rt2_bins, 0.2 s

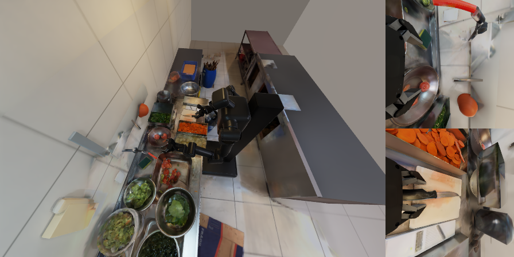R 279 -277 28, 71 2 -70, 2 -100 0, 56. L 560 232 171, 95 -15 -28, -15 -99 1, 107. Camera 239 648 1185, 4 -53 -85, -99 -10 1

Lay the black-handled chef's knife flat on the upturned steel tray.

0 128 128 125 127 128 128 125 128 128 128 128 128 128 0
